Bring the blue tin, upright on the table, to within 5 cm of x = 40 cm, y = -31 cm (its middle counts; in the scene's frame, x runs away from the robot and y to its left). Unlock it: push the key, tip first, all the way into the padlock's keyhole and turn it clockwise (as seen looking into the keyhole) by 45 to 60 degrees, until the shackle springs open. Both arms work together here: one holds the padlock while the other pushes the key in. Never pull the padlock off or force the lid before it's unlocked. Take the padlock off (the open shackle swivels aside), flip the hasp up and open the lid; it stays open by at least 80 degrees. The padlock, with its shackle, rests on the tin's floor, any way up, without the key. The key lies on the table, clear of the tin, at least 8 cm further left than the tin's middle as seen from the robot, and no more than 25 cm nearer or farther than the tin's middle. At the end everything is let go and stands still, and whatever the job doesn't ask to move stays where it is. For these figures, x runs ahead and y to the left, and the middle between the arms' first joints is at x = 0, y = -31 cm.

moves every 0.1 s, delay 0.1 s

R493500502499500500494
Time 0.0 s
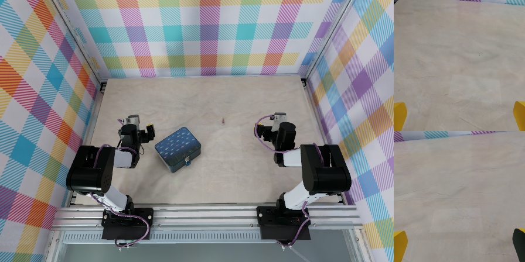C560 R573723390495543590600507502094 L424724389492548587599497511095

R485500504499501499494
R471500508498501499481
R462498512498502499484
R465496515498504499492
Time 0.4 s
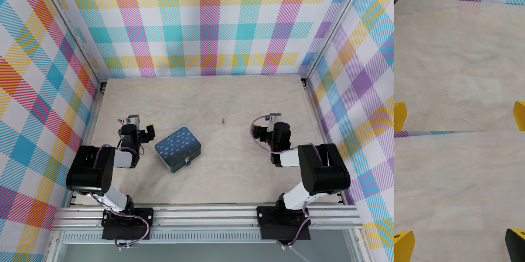C560 R565724390493546589600505505074 L424724389492548587599497511095

R468496516498506499482
R468498516497508498482
R465499515496508498491
R477499511497507499500
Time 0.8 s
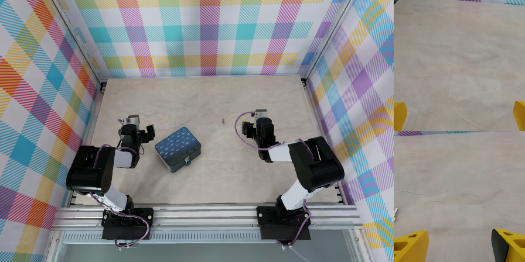C560 R551723394495548588600504504056 L424724389492548587599497511095

R478500510497507499484
R476503511496508498484
R465503513496506498492
R462504513497506498491
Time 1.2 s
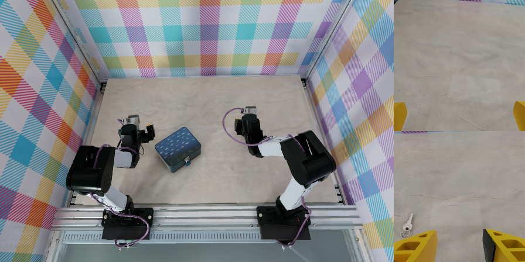C560 R541723398498550586600502501041 L424724389492548587599497511095

R469506512497506498491
R476509510497507498500
R487506506498506498500
R490505506498505498500
